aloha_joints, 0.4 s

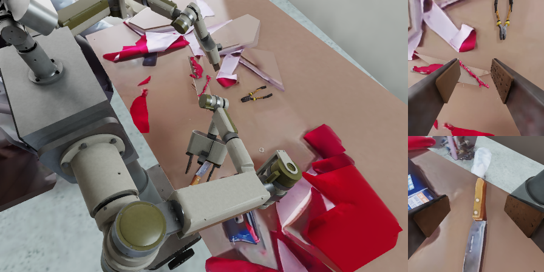R joints -29 84 -79 -87 -113 45, 248 -176 67, -60 -36 -72, -55 83 4, 84. L joints 6 61 -96 -68 78 -61, 568 195 195, 30 -5 -95, -15 -99 0, 45. Camera 78 -486 983, 27 42 -86, 84 -54 0
[0.113, 1.073, -1.671, -1.196, 1.368, -1.063, 0.53, -0.510, 1.464, -1.380, -1.510, -1.977, 0.783, 1.00]

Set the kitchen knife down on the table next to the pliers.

[0.116, 1.080, -1.667, -1.191, 1.372, -1.068, 0.52, -0.531, 1.483, -1.370, -1.514, -1.978, 0.855, 1.00]
